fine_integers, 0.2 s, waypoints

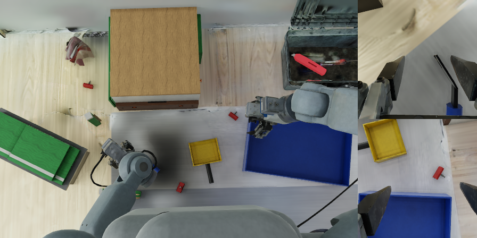R 330 -202 190, 3 34 -94, 100 -10 0, 84. L 259 252 38, 26 34 -90, 78 -63 -2, 56. Camera 133 31 1330, 18 -1 -98, -3 -100 0
32984,-20197,18996,-21333,-19360,-3822,8381,25860,25152,3828,-26041,-12355,-5746,5640

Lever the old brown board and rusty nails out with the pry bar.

33046,-20267,18945,-21349,-19368,-3818,8466,25731,21355,4828,-24624,-13133,-6980,5711
